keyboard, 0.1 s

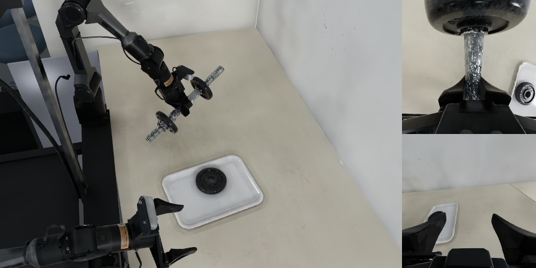R -41 813 470, 89 32 33, 29 14 -94, 100. L -59 917 973, 37 93 3, 61 -22 -76, 22. Camera 994, 0 73 69, 100 0 0

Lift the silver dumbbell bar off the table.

L> d1 r7 w2 e1 l4 x22
